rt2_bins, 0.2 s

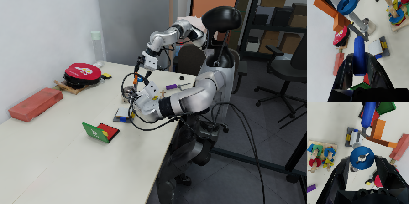R 304 91 234, 36 23 -90, 80 43 43, 44. L 296 194 193, 59 -71 -37, -59 -6 -81, 20. Camera -16 792 627, 28 -77 -57, -94 -35 0

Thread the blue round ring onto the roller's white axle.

0 128 128 128 128 128 128 178 128 128 128 128 128 128 231
